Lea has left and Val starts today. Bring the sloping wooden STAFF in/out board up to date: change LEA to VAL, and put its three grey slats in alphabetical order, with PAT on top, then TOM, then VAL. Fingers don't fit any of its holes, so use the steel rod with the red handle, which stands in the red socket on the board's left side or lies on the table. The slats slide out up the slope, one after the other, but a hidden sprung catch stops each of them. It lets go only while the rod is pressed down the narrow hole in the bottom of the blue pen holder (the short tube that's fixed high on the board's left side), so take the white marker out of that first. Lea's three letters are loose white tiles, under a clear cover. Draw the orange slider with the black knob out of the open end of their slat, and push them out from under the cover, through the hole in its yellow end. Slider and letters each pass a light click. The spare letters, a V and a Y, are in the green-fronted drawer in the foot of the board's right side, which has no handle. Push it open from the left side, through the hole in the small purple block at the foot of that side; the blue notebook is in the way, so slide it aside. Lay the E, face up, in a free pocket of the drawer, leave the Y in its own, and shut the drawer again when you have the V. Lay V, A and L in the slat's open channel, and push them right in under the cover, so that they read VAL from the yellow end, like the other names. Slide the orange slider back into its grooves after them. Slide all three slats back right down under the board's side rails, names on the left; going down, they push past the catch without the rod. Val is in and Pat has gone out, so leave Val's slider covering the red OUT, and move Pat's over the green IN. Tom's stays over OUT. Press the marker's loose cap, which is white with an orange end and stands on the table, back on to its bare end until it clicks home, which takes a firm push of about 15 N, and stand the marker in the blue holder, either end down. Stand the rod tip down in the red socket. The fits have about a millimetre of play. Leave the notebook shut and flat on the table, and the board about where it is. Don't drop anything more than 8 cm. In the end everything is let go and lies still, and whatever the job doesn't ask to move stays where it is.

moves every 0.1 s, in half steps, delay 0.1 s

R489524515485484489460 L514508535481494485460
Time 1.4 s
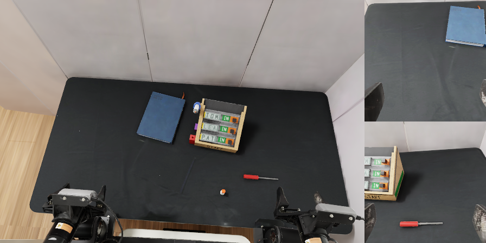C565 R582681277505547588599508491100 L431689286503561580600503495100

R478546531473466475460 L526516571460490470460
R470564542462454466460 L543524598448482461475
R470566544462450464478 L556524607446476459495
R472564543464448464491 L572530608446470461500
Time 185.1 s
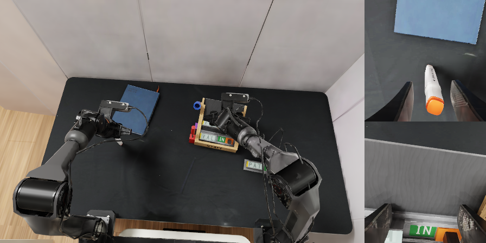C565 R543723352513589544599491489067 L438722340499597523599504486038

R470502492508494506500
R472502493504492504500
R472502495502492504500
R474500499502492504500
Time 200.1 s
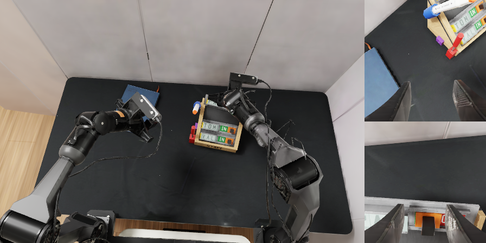C565 R545705369508587549598501482061 L478686337545578542564505423043

R488496541491478484508
R489512523493482486500
R494518506496490492500
R499520486494500498500
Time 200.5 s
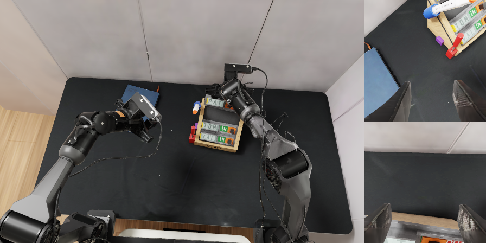C565 R544706374509587548599494492068 L478686337545578542564505423043

R499522474
R496526468496502500500
R494522466496502502500
R492520462
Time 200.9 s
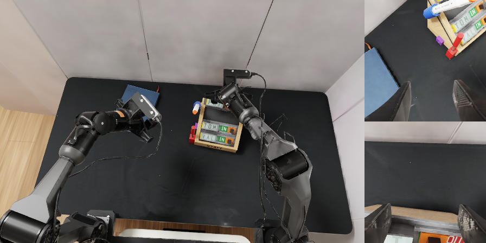C565 R544710371510588546599494490068 L478686337545578542564505423043

R492528454
R491536448494502500500
R492536452
R494534456
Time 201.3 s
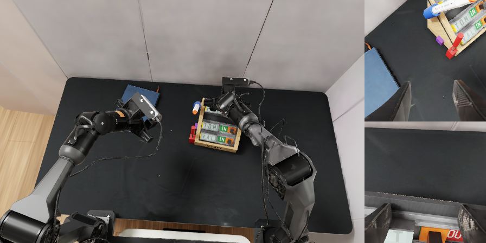C565 R542715363510589544599494491068 L478686337545578542564505423043

R494532458
R499522472
R501510486
R501510486494500496500
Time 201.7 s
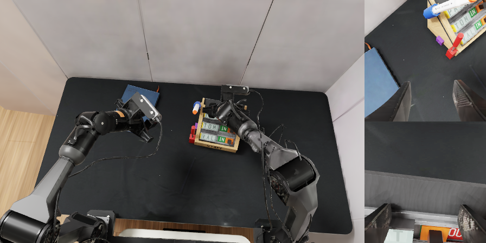C565 R542717360509588546599496489068 L478686337545578542564505423043

R501510486494500496500
R501510486494500496500
R499510486494500496500
R499510486494500496500
R499510488
R499508490
R499508490
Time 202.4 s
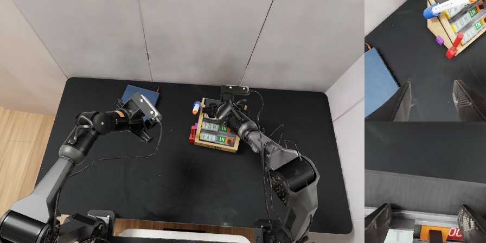C565 R541716360510588546599495489068 L478686337545578542564505423043

R499510490
R500508492
R500508492
R498484494500496498500
R496462498504494498500
R495446474502498500500
R498434454502504504500
R506436432504508508500
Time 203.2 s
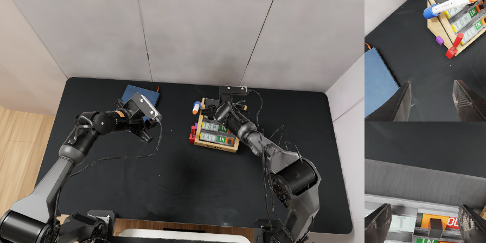C565 R540711353511589544599492492068 L478686337545578542564505423043

R516442421507512512500
R522448417509516514500
R522452417509518514500
R518454427511516513500
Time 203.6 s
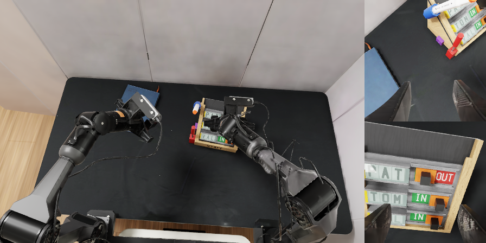C565 R542706338509589544599496488068 L478686337545578542564505423043

R519456437511514511500
R514462457511512511500
R513466473509510510500
R508472494508508508500
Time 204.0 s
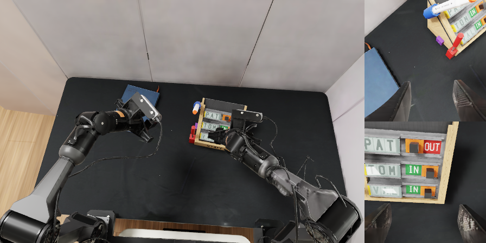C565 R544702327508589544598499482068 L478686337545578542564505423043

R506476506508506506500
R505480510508504506500
R503482512508504506500
R503480514508504506500
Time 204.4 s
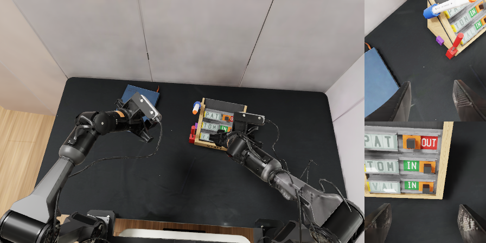C565 R544702326509589544598499482068 L478686337545578542564505423043

R503480514508504506500
R503482514506504504500
R501486510504502504500
R500490508
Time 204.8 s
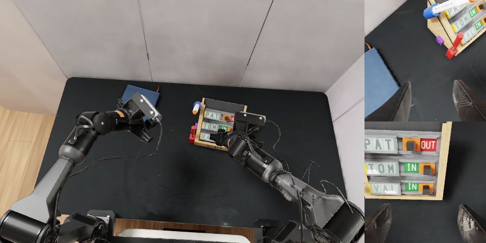C565 R545700327508588546598501481068 L478686337545578542564505423043

R502494506
hold
hold
hold
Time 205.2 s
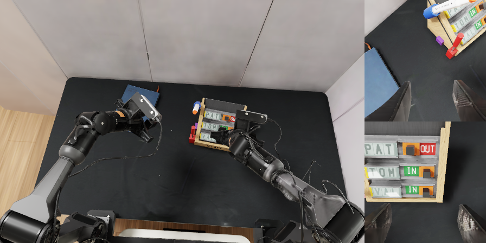C565 R545700327508588546598502480068 L478686337545578542564505423043

hold
hold
hold
hold
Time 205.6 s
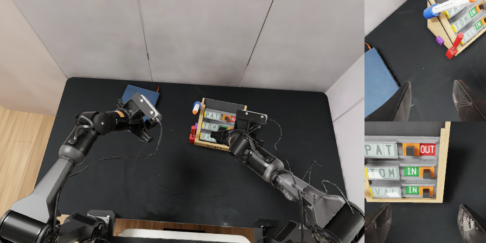C565 R545700328508588546598502480068 L478686337545578542564505423043

hold
hold
hold
hold
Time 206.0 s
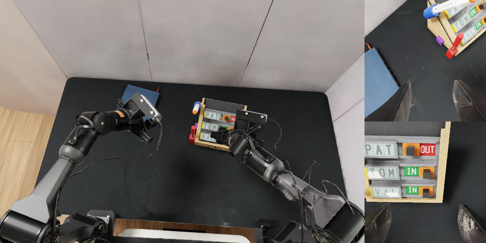C565 R545700328508588546598502480068 L478686337545578542564505423043

hold
hold
hold
hold
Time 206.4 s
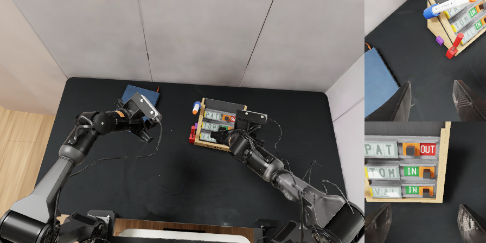C565 R545700328508588546598502480068 L478686337545578542564505423043

done
